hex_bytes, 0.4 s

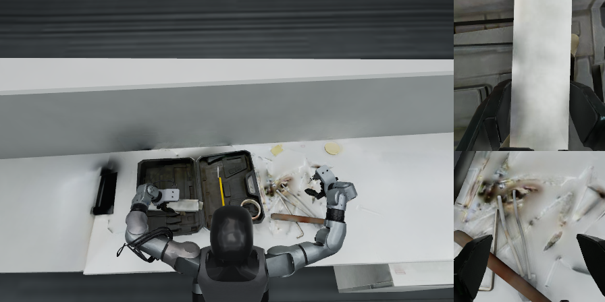R 376 978 418, -29 84 46, 88 4 47, 82. L -210 1091 376, 47 88 -1, 0 -1 -100, 49. Camera 1144, 2 86 51, 100 -2 0

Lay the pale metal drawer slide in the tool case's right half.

8008008008008008000008047F97F780B8047FDEEF
